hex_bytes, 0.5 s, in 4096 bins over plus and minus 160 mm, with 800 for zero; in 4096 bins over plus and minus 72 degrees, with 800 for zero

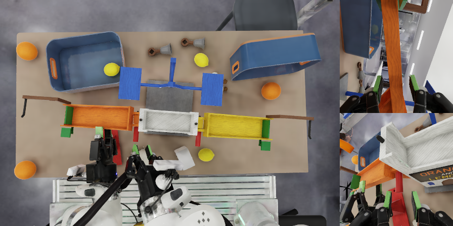R -75 690 -88, -31 62 72, 85 52 -9, 34. L -204 738 -26, -7 5 100, -22 -97 3, 46. Camera 931, 2 100 3, 100 -2 0

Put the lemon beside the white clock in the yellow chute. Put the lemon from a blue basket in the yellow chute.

7A5BC13626636E2AC21C991391649778A9FC6741BB
